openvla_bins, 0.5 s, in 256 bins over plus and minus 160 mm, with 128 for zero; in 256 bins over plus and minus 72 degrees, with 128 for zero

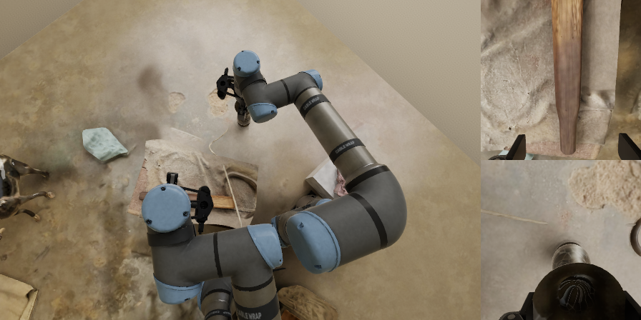R 17 -216 924, 0 16 99, 21 -96 16, 78. L -205 115 655, -28 13 95, -9 98 -16, 87. Camera 1059, 0 -16 -99

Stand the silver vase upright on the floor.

128 128 131 128 128 128 109 128 128 128 128 128 128 254
